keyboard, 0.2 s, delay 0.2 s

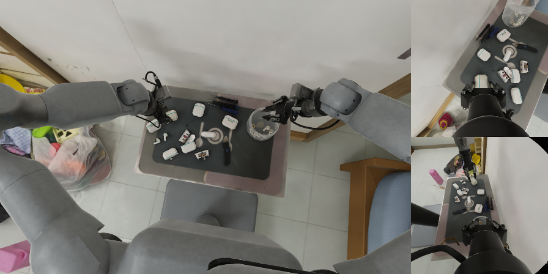R 203 872 271, -49 87 12, 25 1 97, 22. L -145 991 301, 24 97 10, 39 -1 -92, 44. Camera 1023, 0 98 21, 100 0 0

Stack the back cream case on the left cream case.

R> x1 L> z15
